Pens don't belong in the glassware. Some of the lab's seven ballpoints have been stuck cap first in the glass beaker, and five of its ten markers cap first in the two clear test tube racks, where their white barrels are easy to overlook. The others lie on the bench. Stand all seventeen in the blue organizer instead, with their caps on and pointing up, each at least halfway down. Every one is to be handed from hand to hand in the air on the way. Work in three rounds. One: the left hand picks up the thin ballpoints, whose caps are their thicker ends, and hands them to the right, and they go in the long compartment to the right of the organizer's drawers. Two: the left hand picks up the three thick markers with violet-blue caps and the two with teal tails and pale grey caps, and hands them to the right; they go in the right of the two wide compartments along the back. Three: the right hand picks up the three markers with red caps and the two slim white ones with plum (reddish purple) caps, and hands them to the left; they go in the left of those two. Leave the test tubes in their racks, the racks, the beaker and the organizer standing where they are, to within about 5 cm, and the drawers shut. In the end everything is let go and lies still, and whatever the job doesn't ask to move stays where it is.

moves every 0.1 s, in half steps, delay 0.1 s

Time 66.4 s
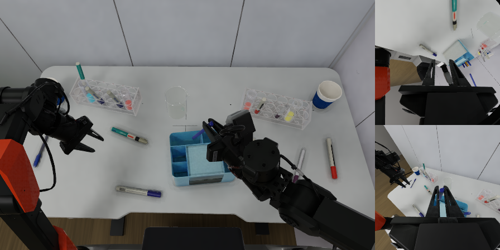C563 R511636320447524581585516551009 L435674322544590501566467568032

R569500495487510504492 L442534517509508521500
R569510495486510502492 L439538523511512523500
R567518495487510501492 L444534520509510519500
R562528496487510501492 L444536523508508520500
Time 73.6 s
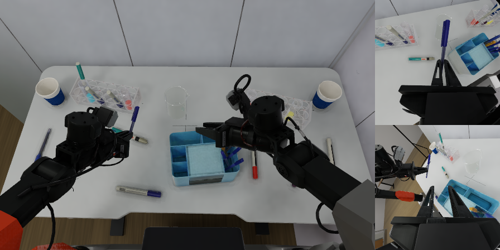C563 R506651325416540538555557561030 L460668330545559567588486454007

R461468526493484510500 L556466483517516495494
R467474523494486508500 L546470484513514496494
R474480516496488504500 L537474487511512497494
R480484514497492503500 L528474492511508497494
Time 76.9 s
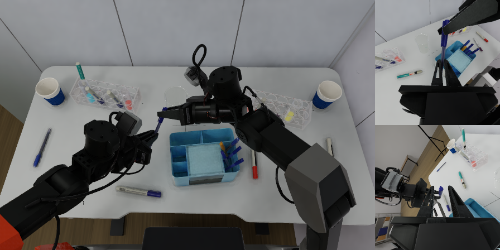C563 R482646333407533517536567565024 L478658325559545567577491437007

R499500501500500500483
R500500500499502501492
R500500500500502500492
R500502500500500500492
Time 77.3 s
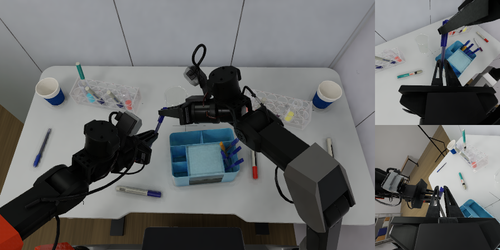C563 R482646333407532518535567566009 L478658325559545567577492437007

L500498500500500500521
L500498500500500500521
L500500500500500500514
hold
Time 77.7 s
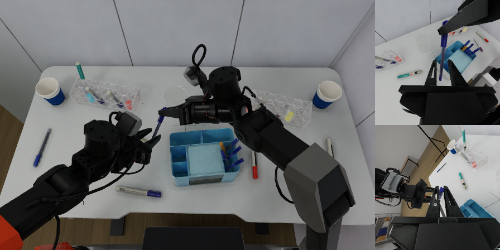C563 R482646333407532518535567565009 L478658325559545567577492437025

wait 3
L490492487
L478484474
R503500497501502499492 L452488476499496501500
R509500495503502494492 L432502487494492503500
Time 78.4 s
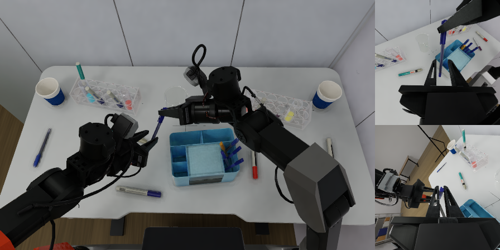C563 R482646333407532518535567565009 L476657323559545567577492437026

R510496493503502494492 L427514495491490505500
R517490489507504493492 L429524504491490505500
R524490488512504489492 L429528512491488505500
R529490484512504486492 L426536515487486507500
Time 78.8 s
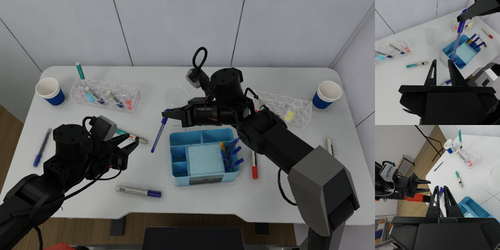C563 R485647332409537521541562567009 L462659321554550568581491442026

R519492488506504492492 L452524510490492504500
R520494486507504490492 L450524512493492504507
R526498484510506485492 L440530513491490505507
R533496480512506483492 L426538515487486507500
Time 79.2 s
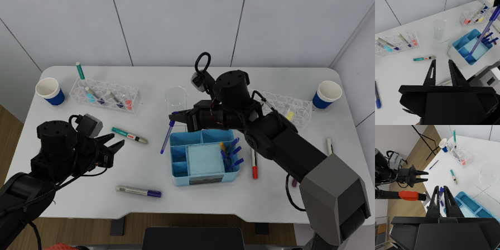C563 R490647330414543527549554569009 L451663323549555568584492446030

R520490484509504492492 L452526510490492504500
R522494485509504492492 L450526512491492503500
R527500485510506485492 L440530513490490504500
R532500481510506482492 L426538515487486507500
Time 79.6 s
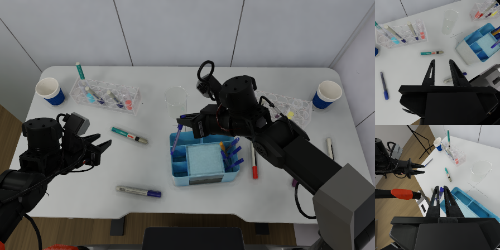C563 R495646327419549534556544570009 L440668326543560567587492451032

R520492484509502492492 L452528510490492504500
R520492484509504492492 L452524510491492503500
R527500485510506485492 L442528514490490504500
R530500479512506483492 L427532517489486505500
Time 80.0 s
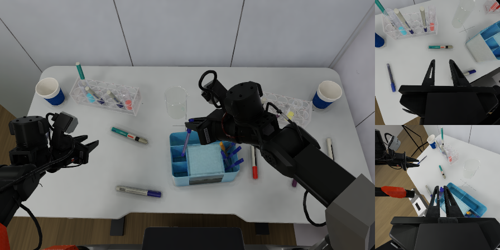C563 R500646324426554540562534571009 L430674328537566565590492457032

R520494484507504490492 L453524512491492503500
R520496484507502490492 L453522512493492501500
R527500485512504486492 L440526513491490505500
R532502481512506483492 L426534515489488505500
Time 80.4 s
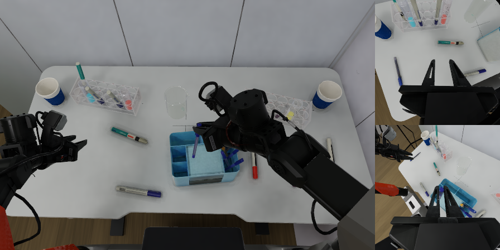C563 R505646322433558546567523570009 L419678330531570564592493462032

R520496484509504489492 L452524510491492503500
R519496485509504489492 L452522510491490503500
R524502485512506486492 L442526514491490505500
R527502479512506483492 L427532517490488504500
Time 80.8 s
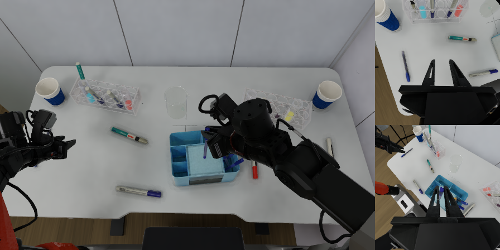C563 R510647319441561553572510568009 L409683332526575561594494468032

R519498485507502490492 L452526510491492503500
R519500485507502490492 L450524509491492503500
R527506485510506485492 L440526513491492505500
R530508479512506483492 L426534515489488505500
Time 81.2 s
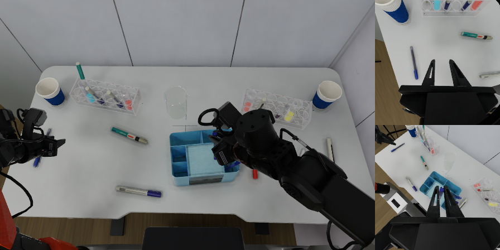C563 R515647317449562559575499566009 L398688334520579558596495473032

R517502483509502492492 L452524510491492503500
R513510488507502490492 L453522509493492504500
R513516490509504489492 L449522510493492504500
R510520488507504490492 L446526510491490503500
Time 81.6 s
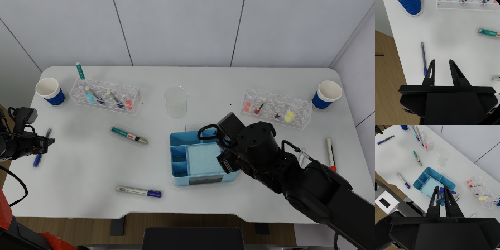C563 R519649314457562565577488563009 L388692337515582555598497478032

R509514489506502492492 L455524507491492503500
R509510492506502492492 L464516506494496503500
R504508496506502494492 L472512505497496503500
R499506496 L476512504
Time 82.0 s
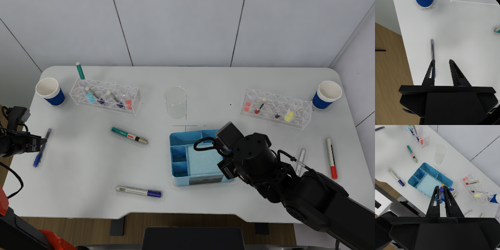C563 R521652313462562568577481561009 L381696338511585552598498482032

R497506497503500497492 L480510502499496501500
R499504499 L482508504496496501500
R499506499 L482508504
R499504499503502497492 L482508504
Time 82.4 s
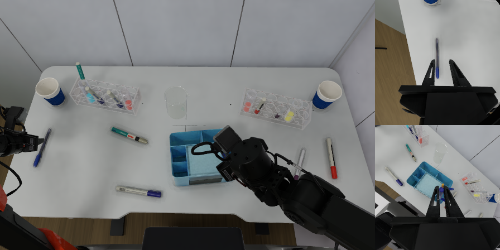C563 R520654312463562569577478560009 L377698339509586551599499484032

R499504499 L483510502499496501500
R497502497 L490506501
L494504500
L497502500
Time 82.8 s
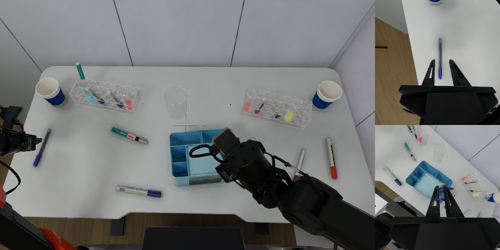C563 R520654312465562570577476559009 L375699339508586550599500485032

hold
hold
L497502500
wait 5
R500510500 L499510501
R500520497 L500520503
R504544496 L501542507
R507560496 L504558507
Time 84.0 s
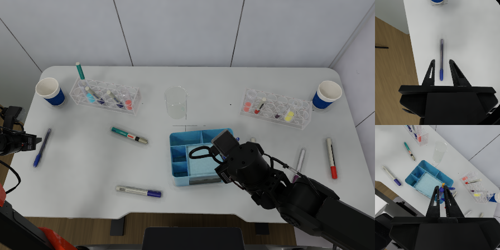C563 R520657312465561571577477559009 L374701340507586551599501486032

R513574496 L507560507496500498500
R514576498 L510554507
R513572499 L510536507
R514568500 L508526503
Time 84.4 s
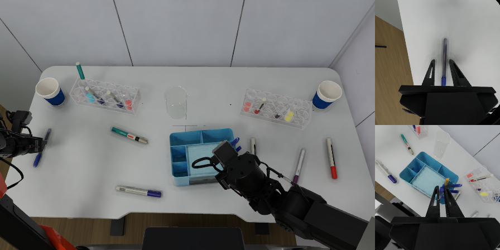C563 R522670312464560571578477559009 L373710342506586551599500487032

R511558500 L507514502499500499468
R511552500 L507506502499500499468
R506536500 L507504499499502499482
R506528500 L507504499497502500494
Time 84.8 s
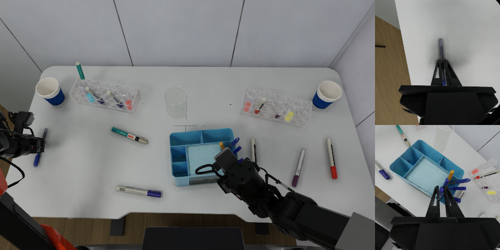C563 R523680312465561571578477558009 L373712343506586551599500488008

R503514500 L507504499497502500494
R503506500 L509504497499502499494
R501502501499498499514 L507486499
R501500501499498499512 L509468497497500497494
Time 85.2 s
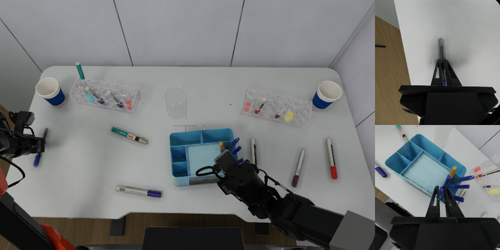C563 R524682311465561571577477559010 L374712343506586550599500488008

R501500501500500500509 L524448496492496491494
L538434502493492487494
L537440507495494489494
L545450501493494487494
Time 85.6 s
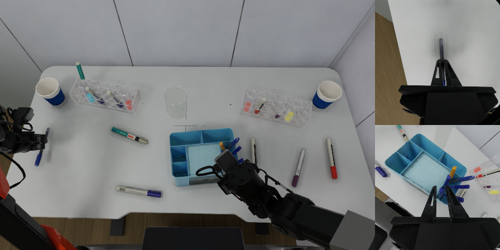C563 R524682312465561571577477559019 L379705341512589543599491492007

L557456499490490484494
L567456497489492483494
R500494497 L568456499492492483494
R503488494 L569460497491492481494
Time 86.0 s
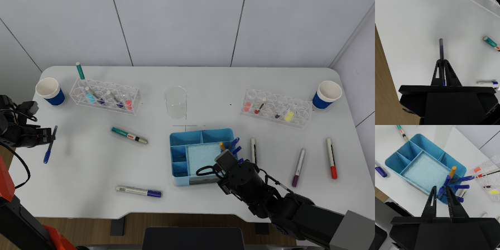C563 R524682312465561571577476559019 L391698339520591536598478501007

R502484493 L571462496489492483494
R500470489504498502500 L569462497489492483494
R499460484506496503500 L571462496491492481494
R498454483507496504500 L568464496491492481494
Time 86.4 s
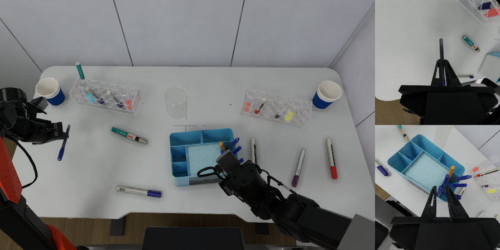C563 R525679310465561570577476559019 L405692338530591529593466512007

R483452488513494505500 L569464495489492483494
R469452491518492505500 L569464495489492483494
R463454491520490506500 L571464496491492481494
R458458493520490506514 L571462496491492481494
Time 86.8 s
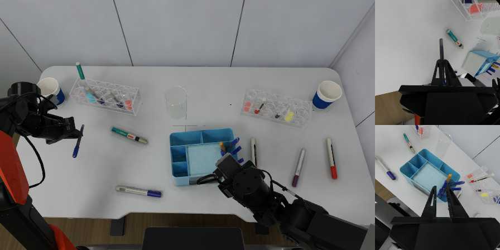C563 R521671308460554574575472560019 L418686336540589522587455523007

R455460499521490508514 L571462493489492483494
R452464499521490508508 L571464493491492481494
R452472499518490505500 L571464493491492481494
R450472500518490505500 L570464492491492481494
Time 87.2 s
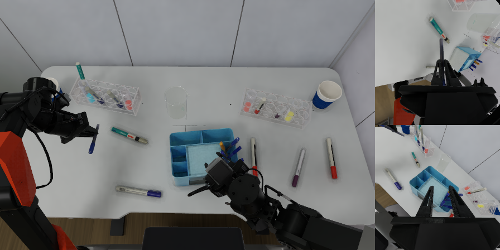C563 R513663308453540579572467560033 L432680334551585517578447534007

R452472502517492506500 L571464493491492481494
R450472500518492508500 L570464492489492480494
R449472502520490506500 L572464492489492480494
R449474502518490505500 L571464490491492481494
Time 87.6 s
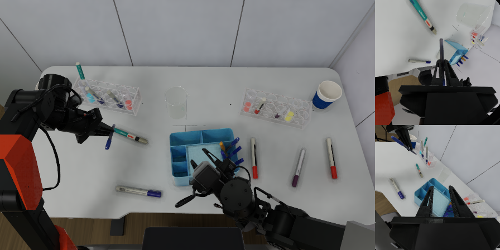C563 R504657308447528580570461560033 L446674332561578512566441546007

R452474502518492505500 L571462490491492481494
R449470502520490506500 L571462490491492481494
R449472502520490506500 L571464490491492481494
R455476502517492506500 L568464490492492480494
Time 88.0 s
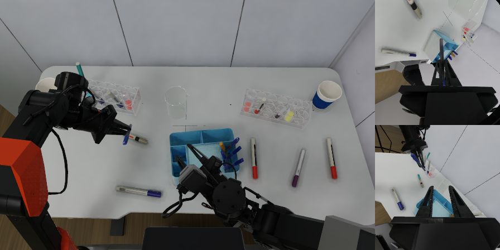C563 R495651309442515580568455558033 L460668331570571510554439557007

R462482498513494505500 L560468490492494483494
R470484498510494504500 L550474491493496487494
R475486499508494503500 L540480492496498490494
R480490500507496502500 L533482494499498490494
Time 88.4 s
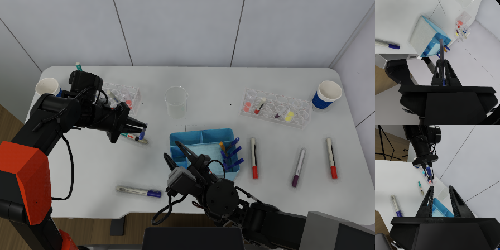C563 R489647310438506578567452557033 L471663330576564509544438565007

R484492498 L527484494497498491494
R487494498503498503500 L521486493499498493494
R490494498 L517488495500498494494
R492498500503498500500 L514488495500498494494
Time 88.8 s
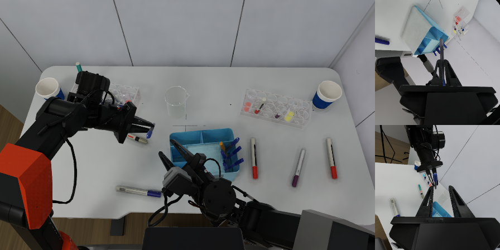C563 R486645310437503578567451556033 L476661329579561509540438567007

R492498497 L514488495499500496494
R492496497 L516488496499500496494
R492496497501498501500 L516488496500498494494
R493496498 L510488499
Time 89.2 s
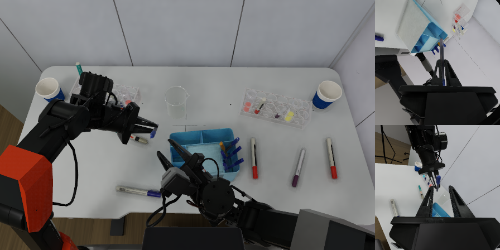C563 R485645310436502577567450556033 L479660329580559509537438569007

R496500498 L503492494
L500492497
L501494499
L501494499
L501494499
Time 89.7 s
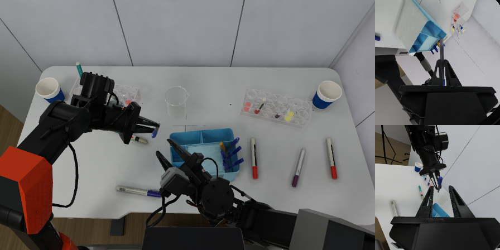C563 R485645310436501577566450556033 L479660328581558510536437569007

L500494497
L500496500
hold
hold
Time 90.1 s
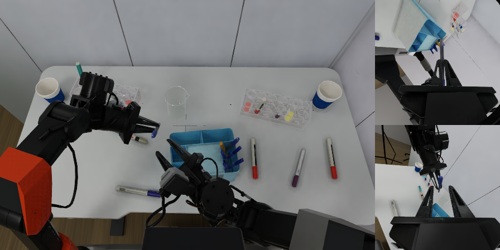C563 R485645310436501577566450556033 L479659328581558510536437569007

hold
R494500506
R488502514
R480504528499500501500
R475504540
R478502540497502500500
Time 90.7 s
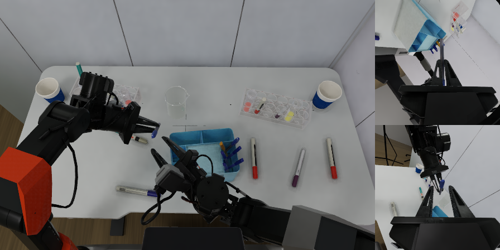C563 R481645312435501576566451557033 L479659328581558510536437569007

R481502535496500501500
R485500525
R491500520
R497502511499502499467
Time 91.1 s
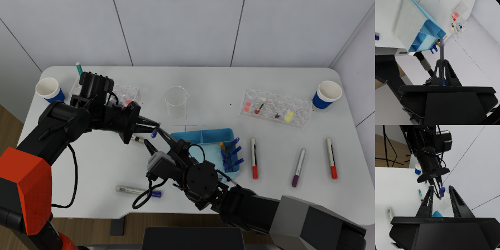C563 R477645318434501575566452558033 L479659328581557510536437569007

R500502506500502500467
R503500503499502501481
R503504503499500501491
R503504503500500500491
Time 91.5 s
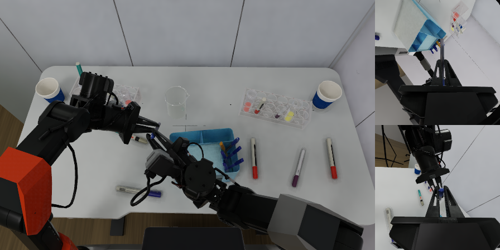C563 R477645319435501576566452558009 L479659328581558510536437569007

R501502501499500499491
L500500500500500500521
L500500500500500500521
L500500500500500500515
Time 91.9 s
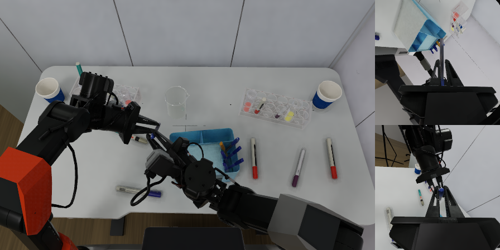C563 R477645319435502576566452558009 L479659328581558510536437569019

hold
hold
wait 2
L484490498
L469478496
